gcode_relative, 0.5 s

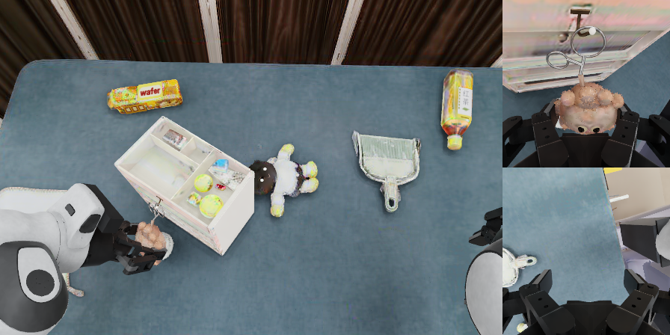R 312 -327 288, -4 0 -100, -97 24 4, 85. L 352 190 156, 22 -50 -84, -64 -72 26, 60. Camera 220 -10 855, 38 3 -92, 6 -100 0

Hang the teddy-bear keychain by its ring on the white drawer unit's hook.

T2 G91 G1 X-0.1 Y0.0 Z-0.3 A0.0 B0.0 C0.0 S20.7
